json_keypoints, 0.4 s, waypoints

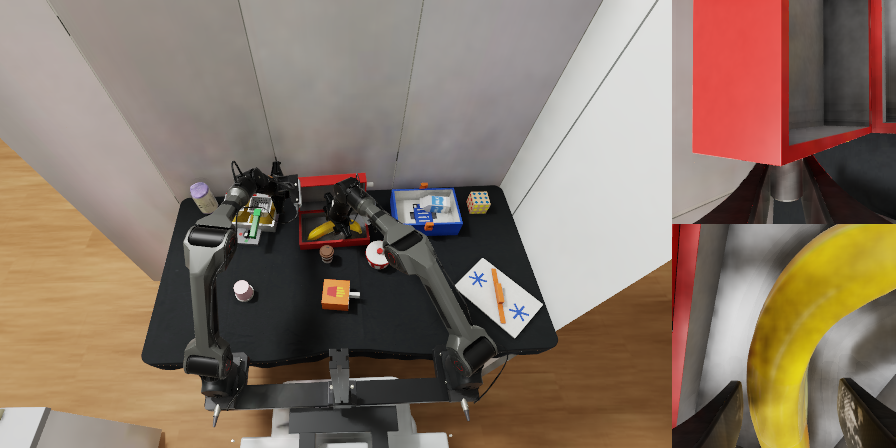R 461 11 41, 11 21 -97, -90 -39 -19, 49. L 551 151 124, 49 -36 -80, -86 -5 -50, 16. Camera -199 -4 1042, 55 1 -83, -3 -100 -3
{"right": {"points": [448.4, -14.8, 158.0, 492.5, 24.1, 47.9, 430.3, -2.8, 35.0]}, "left": {"points": [492.5, 193.7, 219.8, 535.3, 150.1, 114.9, 566.3, 151.8, 133.0]}}

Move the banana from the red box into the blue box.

{"right": {"points": [452.7, -10.5, 144.4, 497.7, 29.2, 35.0, 436.5, 2.6, 21.4]}, "left": {"points": [492.4, 193.5, 219.9, 542.1, 150.5, 118.9, 559.4, 151.4, 129.0]}}
